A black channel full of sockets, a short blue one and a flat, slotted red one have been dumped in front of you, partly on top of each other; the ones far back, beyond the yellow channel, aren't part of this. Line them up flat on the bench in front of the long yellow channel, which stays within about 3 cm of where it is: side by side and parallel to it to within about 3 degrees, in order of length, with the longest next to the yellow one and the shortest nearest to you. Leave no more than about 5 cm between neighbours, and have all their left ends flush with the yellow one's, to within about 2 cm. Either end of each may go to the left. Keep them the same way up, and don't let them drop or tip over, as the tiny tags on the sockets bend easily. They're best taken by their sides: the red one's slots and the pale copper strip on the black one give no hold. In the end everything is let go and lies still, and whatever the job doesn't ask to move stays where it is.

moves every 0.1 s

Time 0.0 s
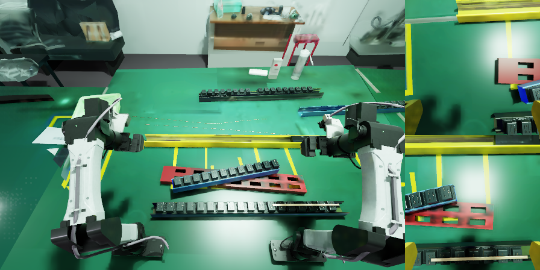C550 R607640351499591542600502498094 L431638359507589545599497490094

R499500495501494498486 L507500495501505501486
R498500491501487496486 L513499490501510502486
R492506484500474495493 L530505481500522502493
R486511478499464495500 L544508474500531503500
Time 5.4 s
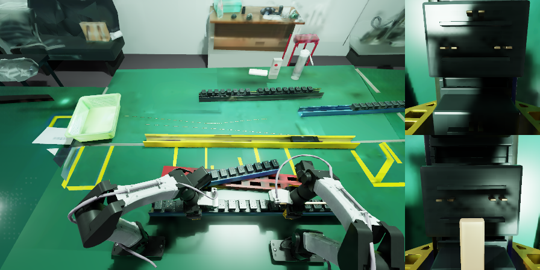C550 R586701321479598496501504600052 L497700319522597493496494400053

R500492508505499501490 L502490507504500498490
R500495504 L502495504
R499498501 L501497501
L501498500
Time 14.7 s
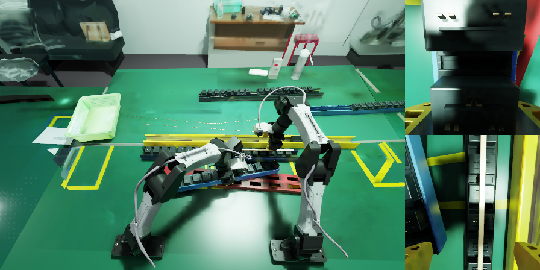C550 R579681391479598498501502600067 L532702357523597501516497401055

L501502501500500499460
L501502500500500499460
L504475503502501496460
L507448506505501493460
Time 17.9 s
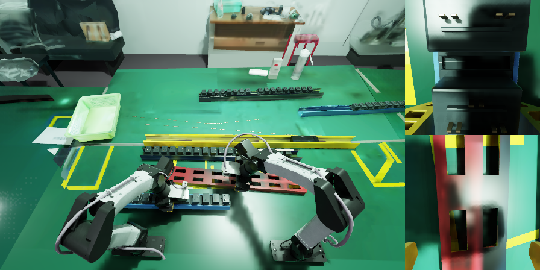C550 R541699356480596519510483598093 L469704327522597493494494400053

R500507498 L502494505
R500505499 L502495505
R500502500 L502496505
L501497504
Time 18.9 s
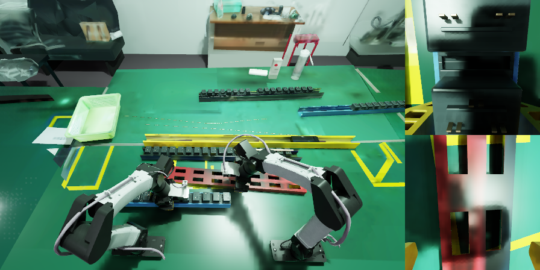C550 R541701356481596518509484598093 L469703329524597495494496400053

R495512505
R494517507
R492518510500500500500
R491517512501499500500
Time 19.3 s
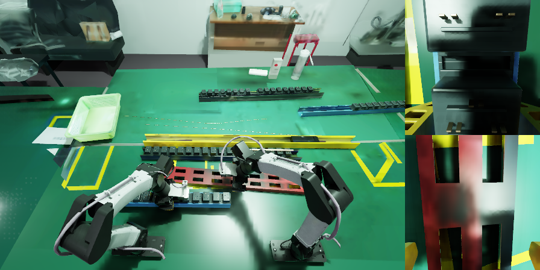C550 R539707359481596518509484598093 L469703329524597495494496400053

R494513514497500502500
R496510516494501503500
R496507515490501504500
R496505512486500505500
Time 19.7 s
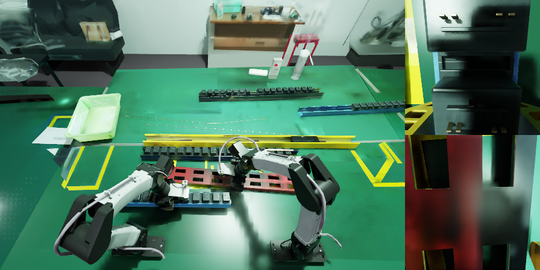C550 R539714360482598508510494599093 L469703329524597495494496400053

R495501511491500505460
R494496511497499505460
R495493514502500504460
R496493514502500504460
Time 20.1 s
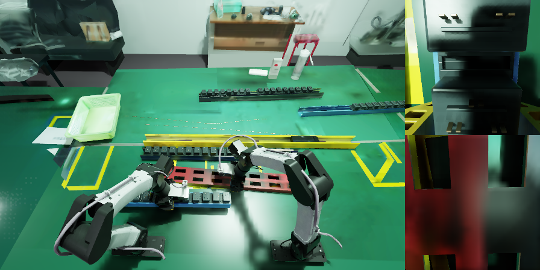C550 R539715359481598500511502599085 L469703329524597495494496400053

R495476515504500505460
R494459517506500507490
R490453514507499507490
R485450511507498507490
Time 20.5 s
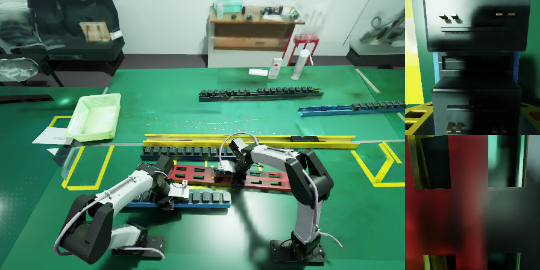C550 R540713360482598499512503599085 L469703329524597495494496400053

R471461511506498506490
R459474512504498505490
R438480516504496505490
R428488516501496503490
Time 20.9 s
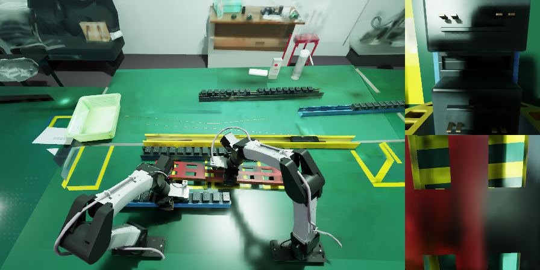C550 R527709364481598500507502600085 L469703329524597495494496400053

R429489516501497503490
R433484519503497504490
R452484515503499504490
R468487509502499503490
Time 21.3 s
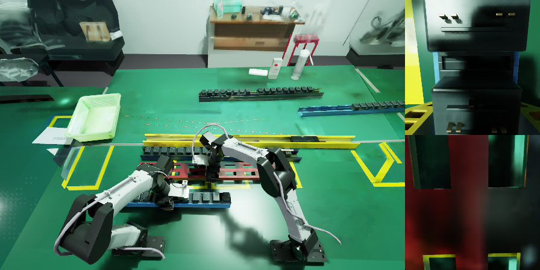C550 R509712369481598498502503600085 L469703329524597495494496400053

R483487504
R490485503502500502490
R491482504503500504490
R490479504504500504490
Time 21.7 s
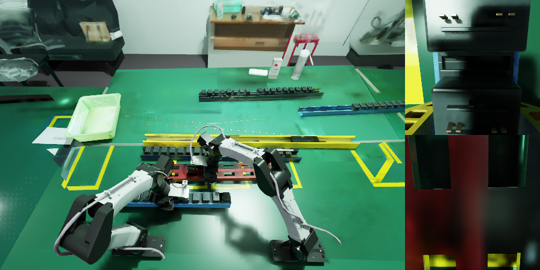C550 R508713368483599496502505600085 L469703329524597495494496400053

R490479504504500504490
R490479504504500504490
R491480503503500504490
R494483502502500503490
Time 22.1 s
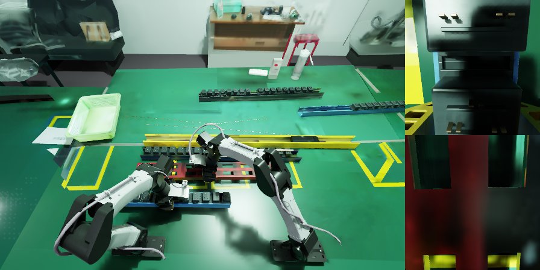C550 R506711369482598498502503600085 L469703329524597495494496400053

R497486501502500503490
R498488501501500503490
R498489501
R498489501
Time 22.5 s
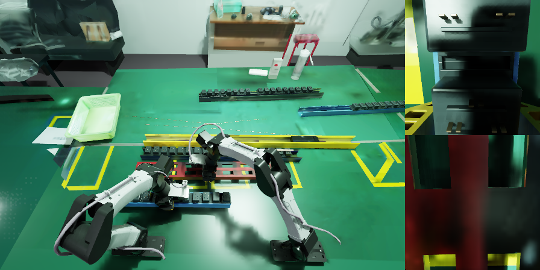C550 R506710369482598498503502600085 L469703329524597495494497400053

R498491501
R498493500
R499497500
hold
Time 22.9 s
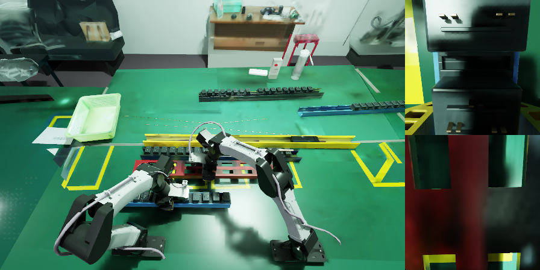C550 R505708369480598499502502600085 L469703329523597495494497400053

hold
hold
R501502500
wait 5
R504516496498500498490
R507530492497500496490
R510543490495500495490
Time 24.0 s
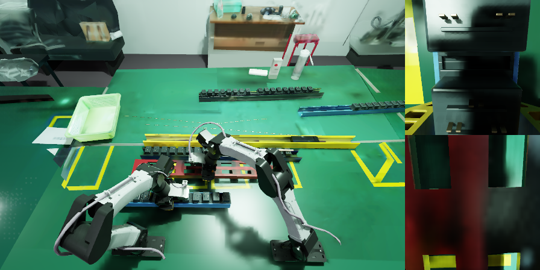C550 R505710370478598500502501600085 L469703329523597495494497400053

R514554486493500493490
R512550488494500493490
R511546489494500493490
R512540489494500493514
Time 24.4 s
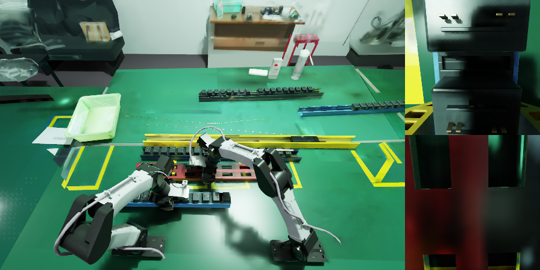C550 R505714369479598499502501600085 L469703329523597495494497400053

R512537489494500494510
R507515494497500496509
R504494497499500498500
R505468497499500497500
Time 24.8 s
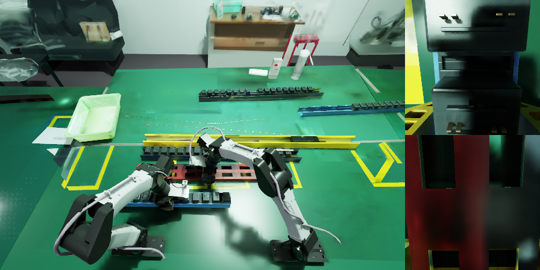C550 R506713369479598498502502600093 L469703329523597495494497400053

R502443500
R505438502
R510448502502499500500
R531475497500498498500
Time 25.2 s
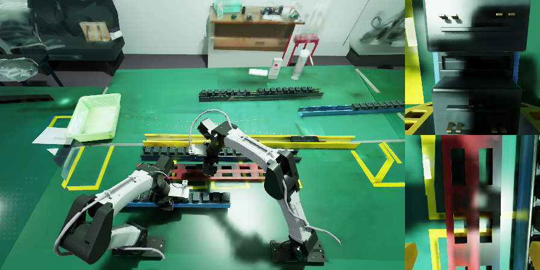C550 R506688368475597502501499600093 L469703329523597495494497400053

R548495496499497496500
R574508493498497494500 L506504501498499501490
R587513491498496494500 L512509502495499502490
R593515486497495494500 L524509513495499503490
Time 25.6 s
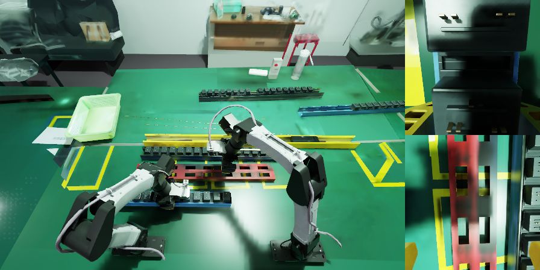C550 R528681367475597504502497600093 L471704330522597494494495400053

R592514484496495494500 L535509523496499503490
R582516484495495494500 L538510528
R573518484494496495500 L536512527500499501490
R552521485493497495500 L521523510497499502490
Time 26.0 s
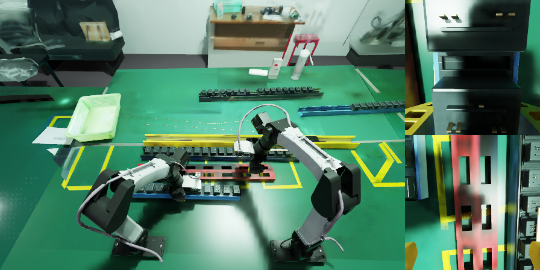C550 R554678365476597507504494600093 L482706339522597494493495400053

R536522486492498495500 L509532496495500504490
R519524487491498496500 L501529489495500504490
R511525488490498496500 L499524488495500503490
R509525489491499496500 L496520485495500503516
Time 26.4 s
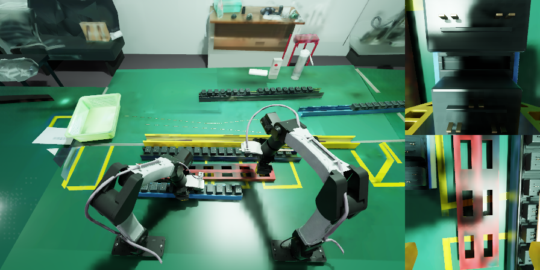C550 R559677364476597507503494600093 L484709341521597494493495400053

R507525490491499496500 L496520485495500503516
R507525490491499496500 L501504492498500501514
R507524490491500496500 L502488495500500500500
R506521493492500496500 L501464496
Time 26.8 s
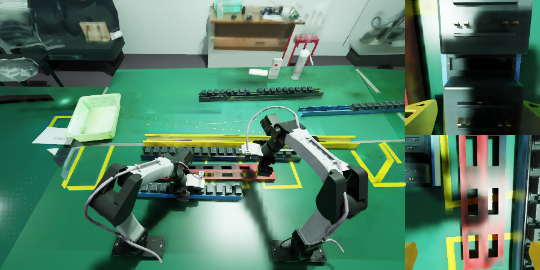C550 R560679362477597504502497600093 L485706342522597495493496400067

R504517496494500497500 L501444498
R503513498496500497500 L489445499501502500500
R503507499 L476456499501504500500
R502503500 L455475498500504501526
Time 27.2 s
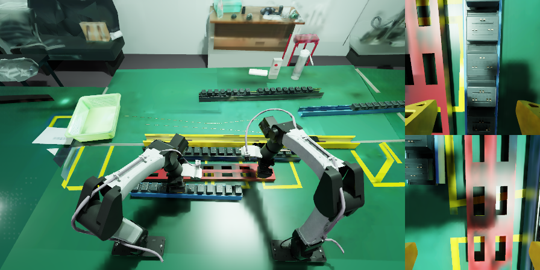C550 R561683361478598499502501600093 L480685343524597498493499400074

R502501501 L443485498499504501526
R502501500 L447493497498503501513
L457497497498503501500
L476503497498503501500
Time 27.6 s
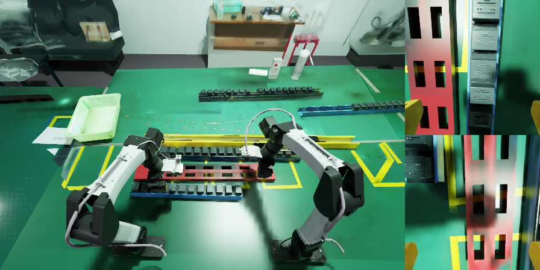C550 R561683361479598499502501600093 L463679344524597499496500400093

L489506496497502501500
L497508494496502500500
L498509494496501500500
L499509494496501501500
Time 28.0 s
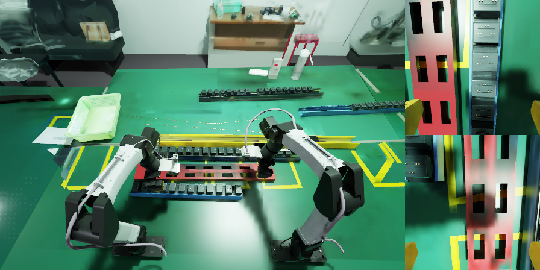C550 R561683361480598499502501600093 L461679344524597500495501400093

L499509493495501501500
L499509493495500501500
L499509494496500501500
L500509495496500501500
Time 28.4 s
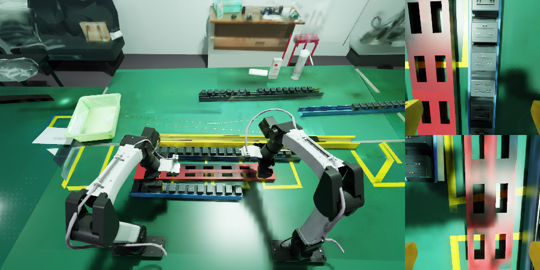C550 R561683361480598499502501600093 L461679344524597499495500400093

L499509495496500501500
L499508495496500501500
L500508496497500501500
L500505497
L500503498
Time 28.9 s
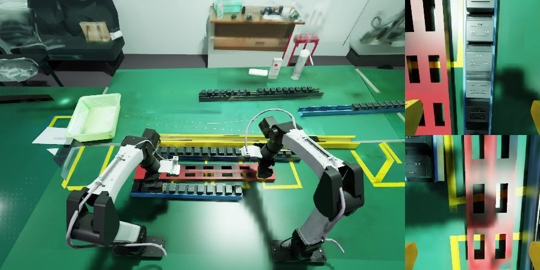C550 R561683361480598499502501600093 L461681343524597496495498400093

hold
hold
hold
hold
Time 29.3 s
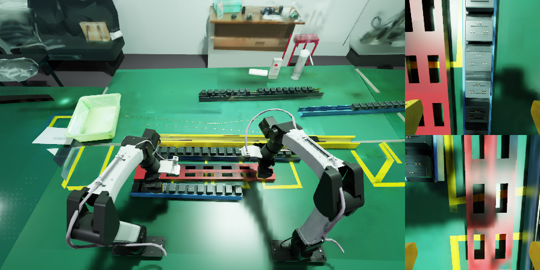C550 R561683361480598499502501600093 L461681343524597496495497400093

hold
hold
hold
hold
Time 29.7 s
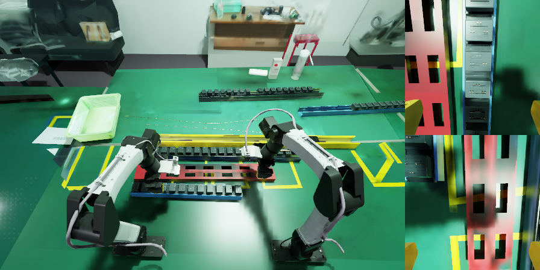C550 R561683361480598499502501600093 L461681343524597496495497400093

hold
hold
hold
hold
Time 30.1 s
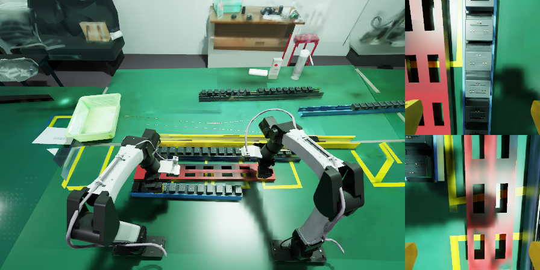C550 R561683361480598499502501600093 L461681343523597496495497400093

done
